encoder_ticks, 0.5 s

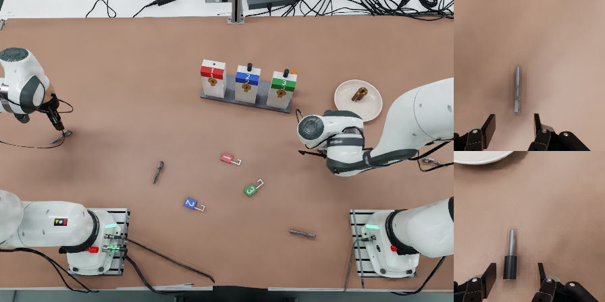R joints 20 9 22 -150 -49 143 147, 323 -312 31, 20 -36 -91, -88 -48 0, 54. L joints 2 2 17 -147 21 143 -122, 394 701 99, -15 23 -96, 84 54 0, 52. Camera -43 32 1043, 32 2 -95, 0 -100 -2
2274,2148,2294,342,1491,3670,3717,54,2069,2074,2242,381,2285,3671,659,52

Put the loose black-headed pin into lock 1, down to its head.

2271,2184,2284,365,1465,3679,3726,55,2069,2074,2242,381,2285,3671,659,52
